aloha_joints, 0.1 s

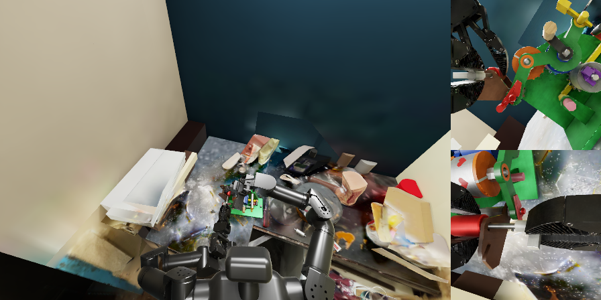R joints -100 -31 90 -96 8 -9 62, 524 50 212, 33 40 -85, 15 87 47, 30. L joints -37 52 -82 -138 -131 33 -70, 429 69 209, 98 -18 0, 14 81 -57, 13. Camera -75 76 1192, 70 -1 -71, -2 -100 0
[-0.646, 0.901, -1.437, -2.409, -2.286, 0.568, -1.228, 0.12, -1.752, -0.543, 1.565, -1.674, 0.131, -0.152, 1.079, 0.28]

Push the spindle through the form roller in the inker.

[-0.652, 0.894, -1.429, -2.400, -2.275, 0.565, -1.225, 0.00, -1.752, -0.543, 1.565, -1.674, 0.131, -0.152, 1.079, 0.00]
